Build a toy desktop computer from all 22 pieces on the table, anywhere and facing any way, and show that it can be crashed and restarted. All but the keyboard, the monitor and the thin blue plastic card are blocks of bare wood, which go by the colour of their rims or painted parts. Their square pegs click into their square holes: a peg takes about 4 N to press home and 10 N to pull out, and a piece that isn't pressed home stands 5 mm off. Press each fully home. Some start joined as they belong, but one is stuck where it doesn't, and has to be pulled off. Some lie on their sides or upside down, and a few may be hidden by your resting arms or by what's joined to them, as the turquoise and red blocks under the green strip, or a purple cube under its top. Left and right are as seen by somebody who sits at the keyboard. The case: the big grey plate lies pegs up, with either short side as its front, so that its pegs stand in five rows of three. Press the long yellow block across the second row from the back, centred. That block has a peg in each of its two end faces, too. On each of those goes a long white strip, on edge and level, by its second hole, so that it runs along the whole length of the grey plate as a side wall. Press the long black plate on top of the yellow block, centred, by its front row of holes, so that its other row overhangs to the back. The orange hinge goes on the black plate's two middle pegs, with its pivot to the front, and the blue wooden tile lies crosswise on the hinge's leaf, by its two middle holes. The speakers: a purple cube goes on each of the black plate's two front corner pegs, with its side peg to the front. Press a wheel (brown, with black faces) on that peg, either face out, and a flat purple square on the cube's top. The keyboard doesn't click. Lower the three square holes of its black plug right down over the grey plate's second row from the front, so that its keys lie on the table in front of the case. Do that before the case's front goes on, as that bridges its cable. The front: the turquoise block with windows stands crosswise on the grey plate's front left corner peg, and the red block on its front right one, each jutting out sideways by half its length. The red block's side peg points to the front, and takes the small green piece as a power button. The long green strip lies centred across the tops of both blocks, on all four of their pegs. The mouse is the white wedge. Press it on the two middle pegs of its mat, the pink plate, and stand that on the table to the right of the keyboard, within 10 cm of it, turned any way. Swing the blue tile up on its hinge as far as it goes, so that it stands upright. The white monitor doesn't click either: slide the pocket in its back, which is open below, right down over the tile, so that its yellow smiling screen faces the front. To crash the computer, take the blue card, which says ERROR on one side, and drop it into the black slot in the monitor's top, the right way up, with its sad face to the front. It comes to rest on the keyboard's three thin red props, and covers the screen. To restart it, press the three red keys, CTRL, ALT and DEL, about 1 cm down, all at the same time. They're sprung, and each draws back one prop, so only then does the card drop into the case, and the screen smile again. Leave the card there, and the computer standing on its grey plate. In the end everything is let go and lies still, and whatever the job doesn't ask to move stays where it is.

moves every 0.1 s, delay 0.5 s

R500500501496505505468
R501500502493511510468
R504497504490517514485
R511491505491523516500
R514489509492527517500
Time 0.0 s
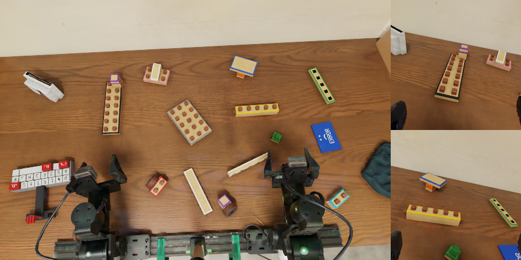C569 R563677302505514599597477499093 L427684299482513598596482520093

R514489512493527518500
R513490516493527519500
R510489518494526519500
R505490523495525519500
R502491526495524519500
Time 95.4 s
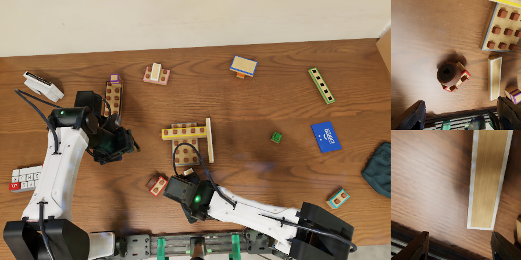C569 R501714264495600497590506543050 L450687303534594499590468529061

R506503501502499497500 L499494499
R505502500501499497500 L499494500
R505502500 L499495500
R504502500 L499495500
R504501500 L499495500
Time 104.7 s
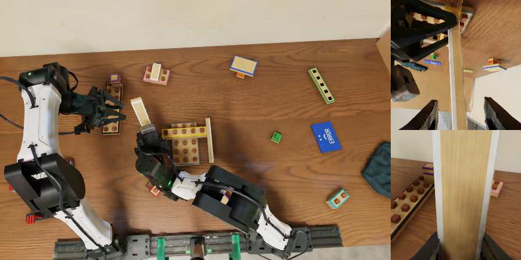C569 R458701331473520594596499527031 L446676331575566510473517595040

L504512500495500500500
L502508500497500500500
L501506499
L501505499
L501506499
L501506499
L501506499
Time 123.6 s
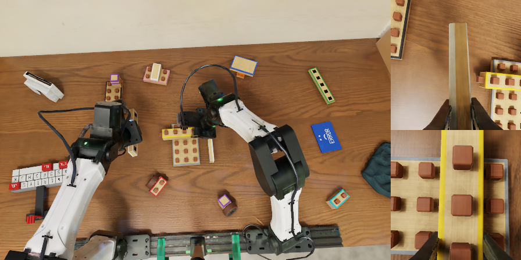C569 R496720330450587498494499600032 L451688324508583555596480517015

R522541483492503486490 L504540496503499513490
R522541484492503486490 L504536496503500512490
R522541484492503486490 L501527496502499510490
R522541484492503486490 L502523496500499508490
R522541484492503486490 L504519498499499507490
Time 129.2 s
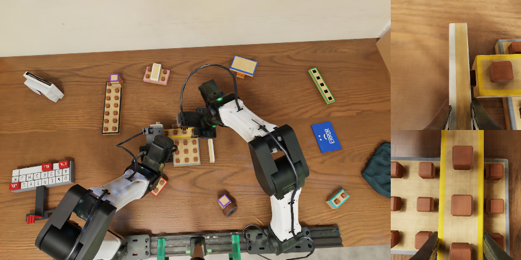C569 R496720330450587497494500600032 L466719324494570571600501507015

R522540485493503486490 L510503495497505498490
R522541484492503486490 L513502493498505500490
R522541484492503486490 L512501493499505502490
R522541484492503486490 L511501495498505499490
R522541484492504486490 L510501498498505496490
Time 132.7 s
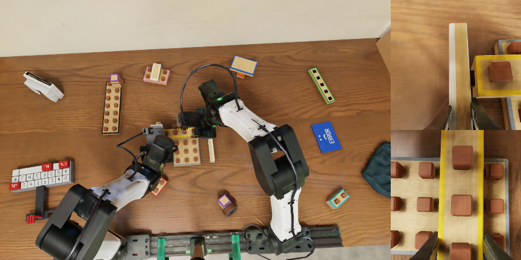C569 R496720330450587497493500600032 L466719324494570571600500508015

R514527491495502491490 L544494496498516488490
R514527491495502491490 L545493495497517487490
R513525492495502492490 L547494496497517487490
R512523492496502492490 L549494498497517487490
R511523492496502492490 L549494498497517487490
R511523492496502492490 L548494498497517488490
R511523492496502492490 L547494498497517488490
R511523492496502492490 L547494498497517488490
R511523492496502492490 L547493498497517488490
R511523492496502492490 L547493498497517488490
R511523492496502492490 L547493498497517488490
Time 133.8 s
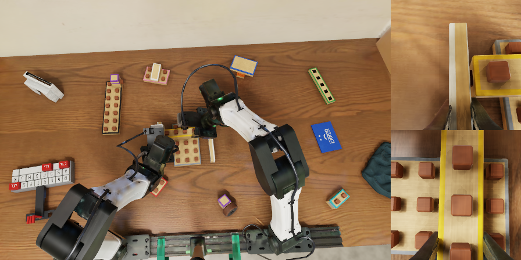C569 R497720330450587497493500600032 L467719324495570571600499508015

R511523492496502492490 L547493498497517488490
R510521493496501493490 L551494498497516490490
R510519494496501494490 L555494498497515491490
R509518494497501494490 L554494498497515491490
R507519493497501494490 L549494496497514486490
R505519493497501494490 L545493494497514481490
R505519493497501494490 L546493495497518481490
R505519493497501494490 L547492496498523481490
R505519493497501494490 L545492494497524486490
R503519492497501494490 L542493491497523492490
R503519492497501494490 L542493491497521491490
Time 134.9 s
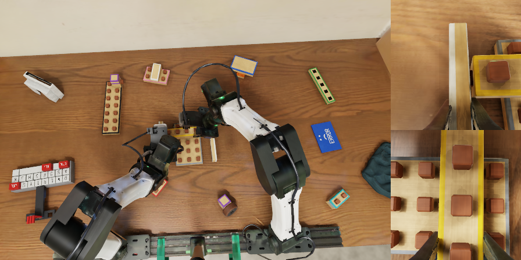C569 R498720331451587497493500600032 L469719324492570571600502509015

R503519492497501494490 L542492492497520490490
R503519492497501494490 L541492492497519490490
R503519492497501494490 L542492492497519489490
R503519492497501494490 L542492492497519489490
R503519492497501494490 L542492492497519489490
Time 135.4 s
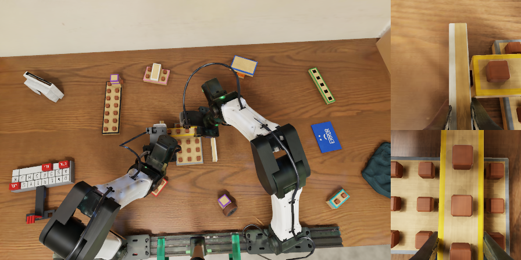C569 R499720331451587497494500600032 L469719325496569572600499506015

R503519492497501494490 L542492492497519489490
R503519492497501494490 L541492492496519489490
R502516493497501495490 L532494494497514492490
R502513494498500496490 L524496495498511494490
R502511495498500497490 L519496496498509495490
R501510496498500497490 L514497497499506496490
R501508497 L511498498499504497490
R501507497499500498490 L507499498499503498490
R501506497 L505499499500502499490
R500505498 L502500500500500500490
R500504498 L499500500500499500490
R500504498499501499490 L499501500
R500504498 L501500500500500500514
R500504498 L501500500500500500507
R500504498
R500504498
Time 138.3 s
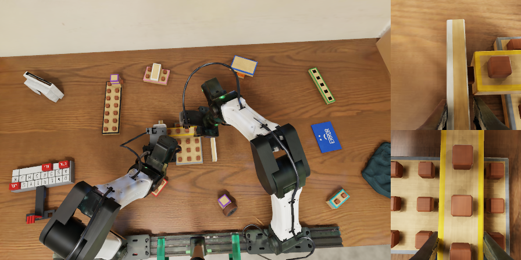C569 R499720331452587497495500600032 L469719324495570571600501507022

R501503497 L502497502501501499485
R501504497 L502497502501501499485
R501504497 L502497502501500499485
R501504497 L502497502
R502504497 L503497502
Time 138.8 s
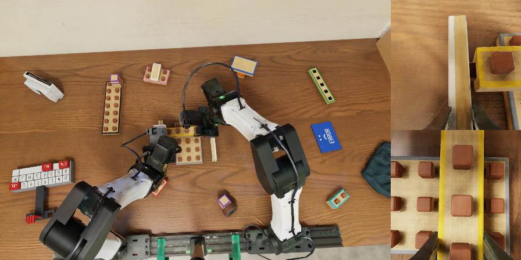C569 R499720331451587497495500600032 L468720324494570571600502507015

R501503497 L503497502
R501503497 L503497502
R502503497 L503497502
R502504497 L503497502
R501504497 L502497502
R501504497 L502497502
R501503497 L503497502
R501504497 L503497502
R501503497 L502497502
R501504497 L502497502
R501504497 L502497502
R502504497 L502497502
R501503497 L503497502
R501504497 L502497502
R501503497 L502497502
R502504497 L502498502
R501504497 L502497502
R501504497 L502498502
R501504497 L502497502
R501503497 L502498502
R502503497 L502498502
R501504497 L502497502
R501504497 L502497502
R502505497 L508498502500502498490
R503506497499500498490 L514499503498504498490
R504508496 L517498501498505497490
R505509496498500497490 L519497499499506495490
R506511495498500496490 L525497500499508493490
R506512495498500496490 L531497501499511492490
R507513495498501496490 L533496499498512491490
R508515495497501495490 L535495497498513490490
R508516494497501495490 L538495497498514492490
R508517494497501495490 L542495498498515493490
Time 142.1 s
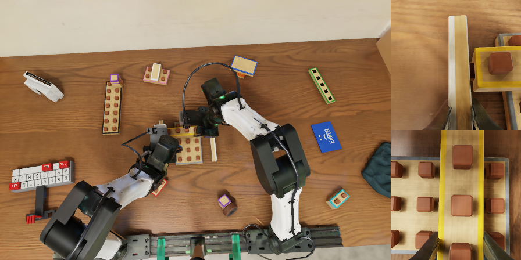C569 R499720331451587498495500600032 L468720324493571570600502507015

R508517493496501495490 L545494498498516493490
R509517494496501495490 L545495498497516492490
R508517494496501495490 L543494497497513488490
R508517494496501495490 L542494495497511485490
R508517494497501495490 L543494497498515483490
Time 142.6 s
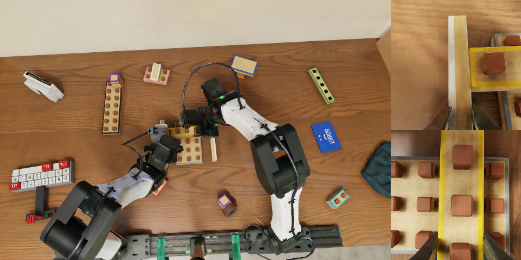C569 R499720331451587498495500600032 L470720324494571570600502506015

R508517494496501495490 L544493498498519482490
R508517493496501495490 L541493496498522486490
R507517493496501495490 L538493494498522489490
R506517493496500495490 L537493493498521489490
R506517492496500495490 L538493493498520489490
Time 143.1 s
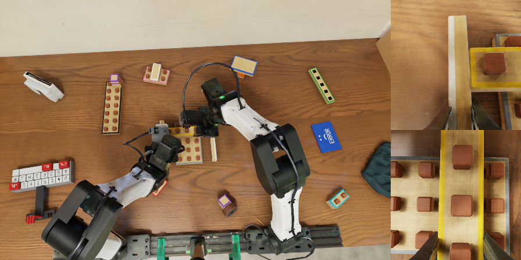C569 R499720331451587498495500600032 L470720324493571570600502508015

R506517493497500495490 L538493493498519489490
R506517492497500495490 L538493493498519489490
R506517492497500495490 L538493492498519489490
R506517492497500495490 L538493492498519489490
R506517492497500495490 L538493492498519489490
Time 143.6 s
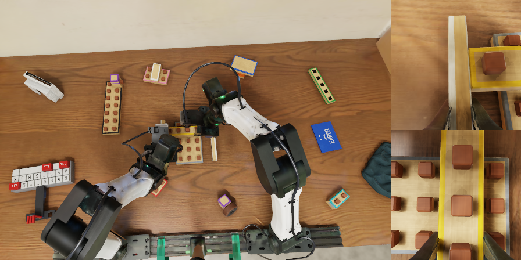C569 R499720332452588498496500600032 L470720325496571570600501505015

R506517492496500495490 L538493492498519489490
R505512495497500497490 L527495495499513492490
R503507497499500498490 L516497497499508495490
R501502499500500499490 L505499499500502498490
R500497502501500500490 L495501501500497501490
R500498502501500500530 L495501501500497501523
R500498502501500500530 L496501501500498501523
R500498502501500500524 L497500501500498501517
R501496502 L497501501
R501496502 L497500501
R501496502 L496501501
R507478505504500501500 L501481503502500499500
R513459507506500501500 L506461505504502497500
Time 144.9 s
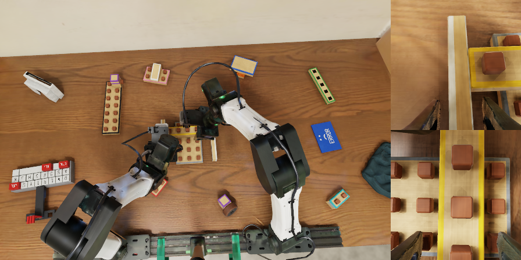C569 R499720332452588498496501600060 L470720325496571570600501505037

R518448507504503502500 L508448500502502492500
R520438511505507505500 L509443495499501488500
R522435513504513507500 L511453484492500485500
R523438508501518508500 L515461478488499483500
R524441504498519509500 L521467477488498482524
R526443501497519509500 L525471477489497483524
R525448500498517508500 L524476480490497485511
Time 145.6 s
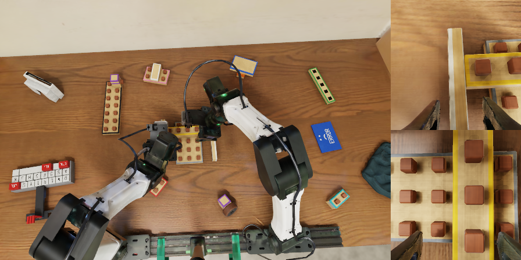C569 R502716330454588495498505600060 L471711323499573569600499503037

R527450500500516508500 L525480480490496487500
R530450499500515507500 L526481479490495488500
R533450498500515507500 L528482477489495488500
R523459500503510506500 L520486486492495491500
R524461499503509506500 L521489485491494492500
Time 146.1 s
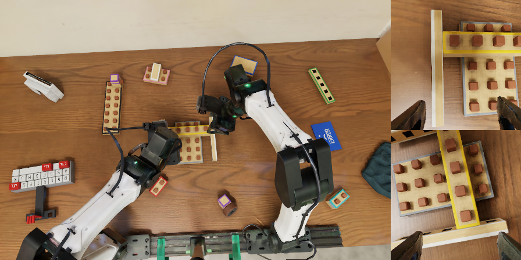C569 R512700331450586501521511597060 L477699312510584554599484505060

R529462496502510506500 L523493480489494493500
R537460496502512506500 L529495475487494493500
R527463499504509505500 L521496483490494495500
R527464498504508505500 L521497484489494495500
R531466496503509505500 L523498481488493496500
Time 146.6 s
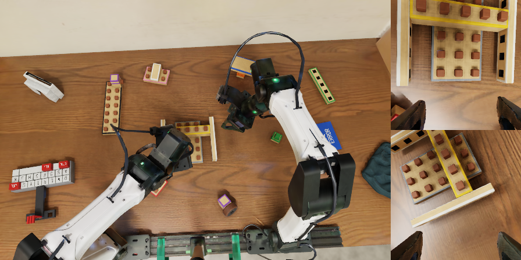C569 R524690330447585505539519590060 L486694304519588542596474512061

R539466495503511505500 L529499476486493496500
R528469497506508504500 L521500483489494497500
R528470496506507504500 L519503484488493498500
R532471494504508504500 L519506481486492499500
R539471494503510504500 L525509477484492500500
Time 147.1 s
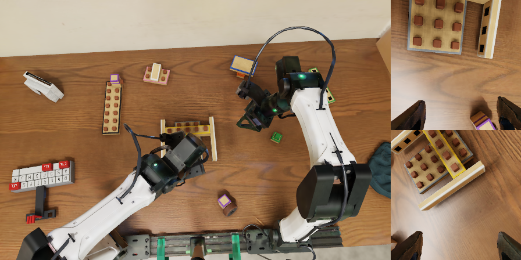C569 R537684328445583506551528581060 L496692295523592531593470520061

R529475497505507503500 L518507483488493500500
R528480497504508503500 L517508484487492500500
R532483495502510504500 L516510483486492502500
R537484495501511504500 L519512481484492502500
R533488497500511504500 L515512484485492502500
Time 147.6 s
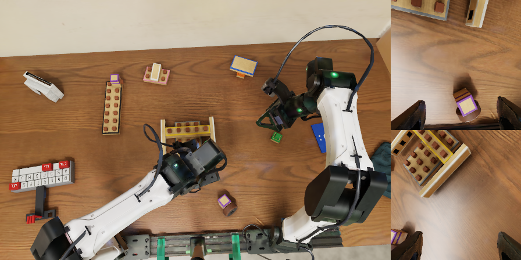C569 R551679326444582510563535570060 L506693287524596517591472529061

R525494498500509504500 L512509487487492502500
R522496498499509504500 L511507489488492502500
R522496497498510505500 L511508489488493502500
R520496497497511505500 L508509491488493502500
R517497498497512505500 L506510492487493503500
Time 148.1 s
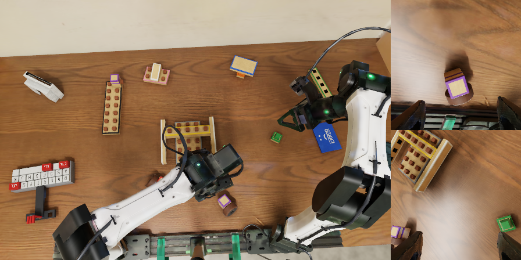C569 R565675325444581517573539557060 L514697280522598502589479540061

R514496499497512505500 L505510493487493504500
R513497499497512505500 L505511495488493504500
R510497499497512505500 L503512497491494503500
R507496499498511504500 L501513498493495502500
R504495499498509504500 L500512499495496501500
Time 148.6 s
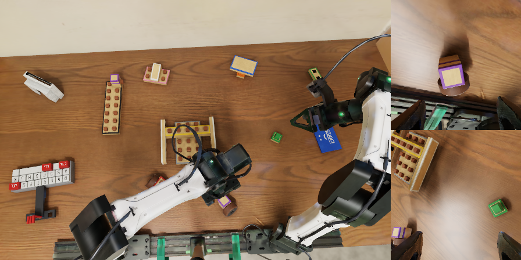C569 R574677324443580519578545544060 L518701276521597489586487550061

R503495498499508504500 L498513499495496502500
R503495498499508504500 L497515499495497503500
R503495497500507503500 L495518498495497504500
R503495497500507503500 L495518498496497503500
R502494497501506503500 L494516498496497503500
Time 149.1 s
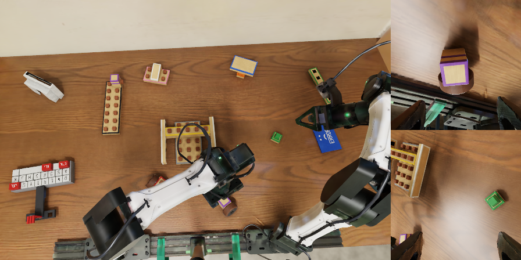C569 R578678324443580521581550529060 L520705273519596480583496555061

R501492498502504502500 L492514498496497504500
R501491498503503501500 L492512499496498504500
R501491498503502501500 L492511499497498504500
R500491497504501501500 L492510499497498503500
R500491497504501501500 L492510499497498503500
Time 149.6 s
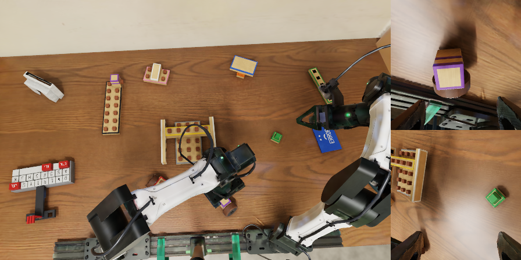C569 R579679324443579522582554520060 L522707273520596478582496557061

R500491497504501501500 L492510499497498503500
R500490498504501501500 L492510499497498503500
R501490498504501500500 L492510499497498503500
R501490498504501500500 L492509499497498503500
R501490498504501500500 L494508499498499503500
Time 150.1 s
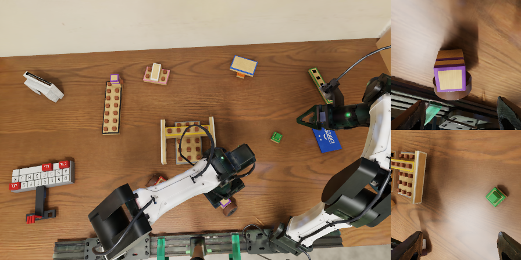C569 R579679324443579522582554517060 L522708273519595477582497558061

R501490498504500500500 L495505501
R501490498504500500500 L496504501
R501490498504500500500 L496504501
R501490498504501500500 L496504501
R501490498505501500500 L496504501
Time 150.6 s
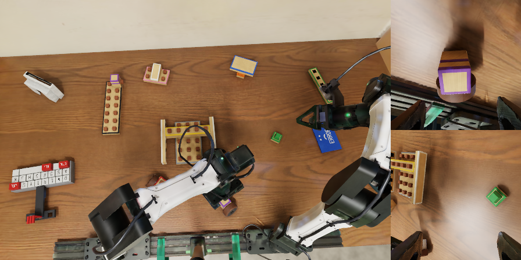C569 R579679324443579522582555517060 L521709272519595476582499558061

R501491498504500500500 L496504501
R500491498504500500500 L496504501
R500491498504500500500 L496503501
R500491498504500500500 L497502502
R500491498504500500500 L498501502
R500491498504500500500 L498501501
R500491498504500500500 L498500501
R500491498504500500500
R500491498504500500500
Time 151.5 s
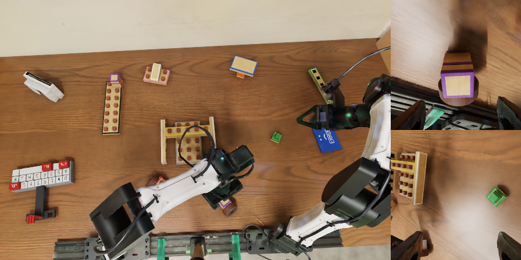C569 R579679324442579523582555517060 L521710272518595475582500558061

R500492498504500499500
R499493498503499499500
R499496498
hold
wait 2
L501507499
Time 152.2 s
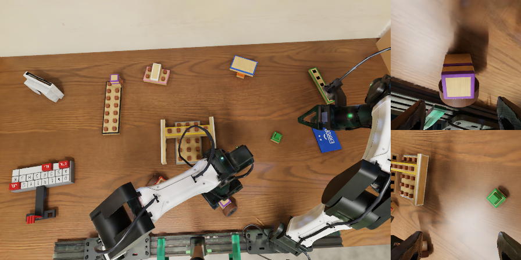C569 R579677324443578525582555517060 L520710272517595475581500558061

L501515498
L501514498
L500515497
L502513497
L502514496
L501510496
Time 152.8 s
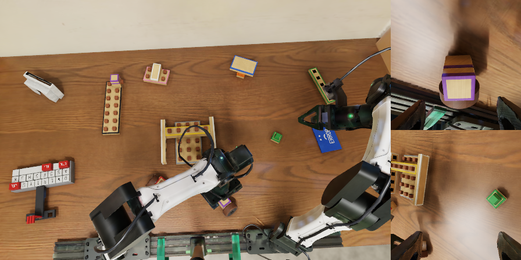C569 R579677323443578525582554519060 L520711272518595475581500558061

L502509496
L503508497
L502510497
L502510496
L502510496
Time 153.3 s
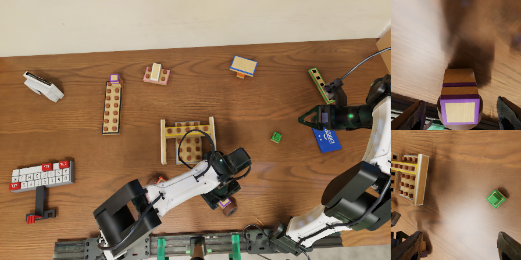C569 R580677323443578525582554519060 L520717272517595475581501559061

L502507496
L501505496
L502503497
L503502497
L503502497
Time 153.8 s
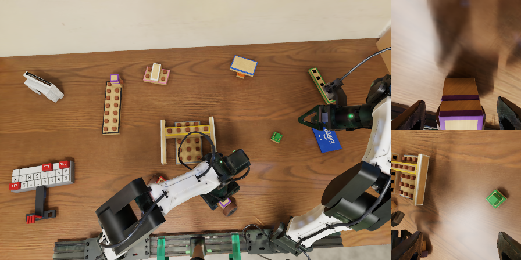C569 R579677323443578525582554519060 L520720272518595475581501559061

L503501497501501500460
L503501497501501500460
L503501497501501500461
L503501497501501500470
L503501497501501500470
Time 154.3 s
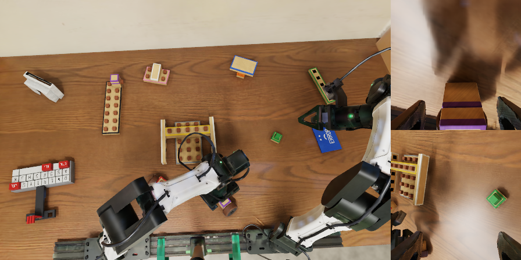C569 R579677323443578525582554519060 L520721272517595475580501560061

L502501497501501501470
L501501498
L501501498
L501501498
L501501498
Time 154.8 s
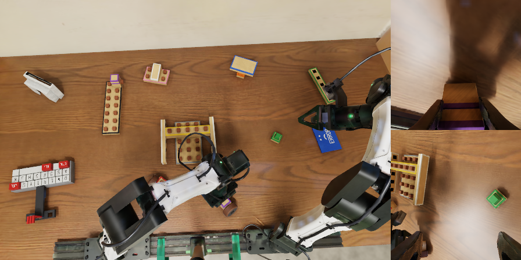C569 R579677323443578525582554519060 L520721272517595475580501560031

L501501498
L501501498
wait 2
L503480502501500498490
L505460505502500496490
L500448513504491497490
L497441522507484496490
L486446528508481496490
L479456533507482497490
L472464537507483498490
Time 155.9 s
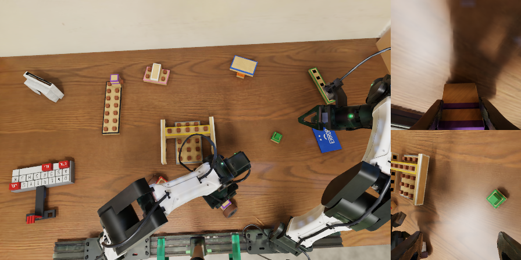C569 R579677323443578525582554519060 L519721271515596474580504559031

L478472529506487498490
L476474528506490497490
L471475527504491498490
L464476531504490499490
L472479525505493498490
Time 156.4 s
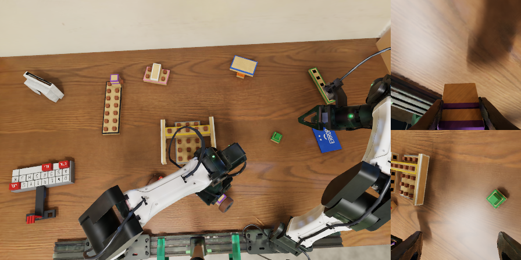C569 R579677323443578525582554519060 L513707275515597480570504571031

L472481524505495498490
L468481524505495498490
L462481528505494499490
L469483522505496498490
L469484522505497499490
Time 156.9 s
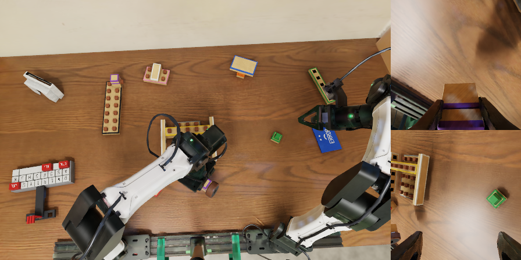C569 R579677323443578525582554519060 L502702285514598484559504581031

L466484523505496499490
L461483527505495499490
L470483523506497499490
L470482524506498499490
L468481527507497499490
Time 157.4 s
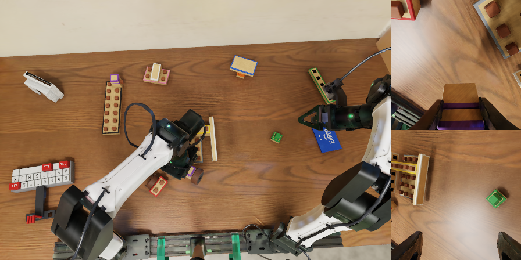C569 R579677323443578525582554519060 L490699293514598488551504586031

L463481533507495499490
L471483527507497499490
L471485526506498500490
L468488527505497500490
L461489532505495501490
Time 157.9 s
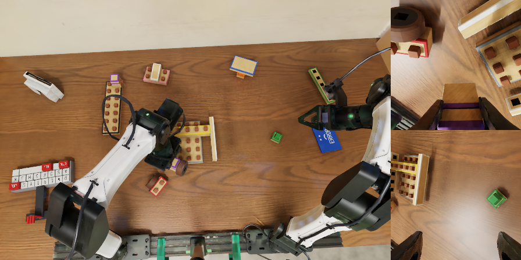C569 R579677323443578525582554519060 L477699300512599488545506589031

L468491525504497501490
L468493524504497501490
L466494525503496501490
L460496529503495502490
L468495523503496502490
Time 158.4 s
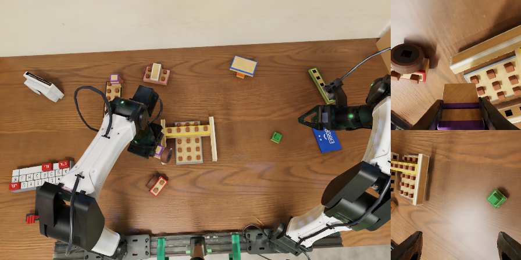C569 R579677323443578525582554519060 L465696309512599493538502593031

L468496522502496502490
L465496524502495502490
L458499528503494502490
L465497521503496502490
L466496522504495503490
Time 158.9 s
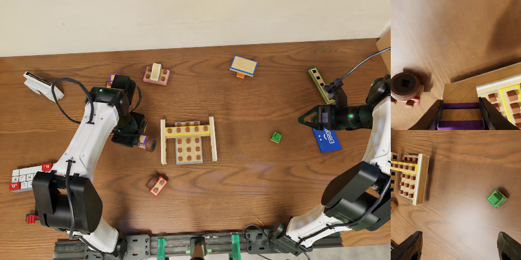C569 R579677323443578525582554519060 L452698317510599494530503595031

L465495526505493503490
L458497529505491503490
L464497522504493503490
L467501521504490504490
L470503521505489504490
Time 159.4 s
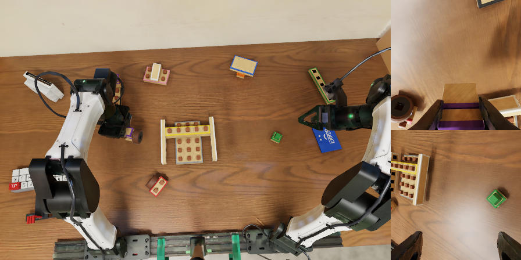C569 R579677323443578525582554519060 L440700325508599493523505597031

L469504521505487504490
L471502517505487504490
L478502513505490504490
L484503510505492503490
L487505506504493502490
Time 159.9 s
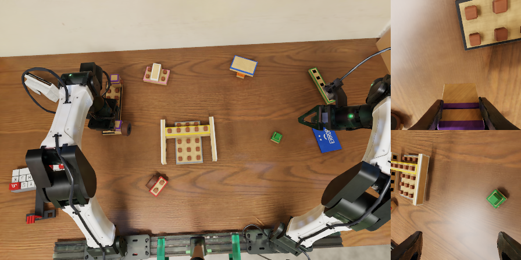C569 R579677323443578525582554519060 L429703332505600495513504599031

L489508500501494501490
L489509497500495501490
L489508498500495501490
L489508498500495501490
L489508498500495501490
